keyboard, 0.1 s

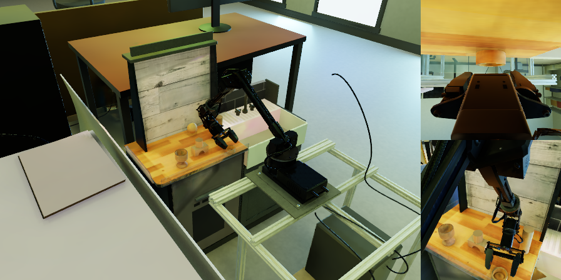R 75 729 1052, 62 48 -61, 70 0 71, 54. Camera 766, 0 56 83, 100 0 0

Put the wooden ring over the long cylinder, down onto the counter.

> d1 f1 s1 k1
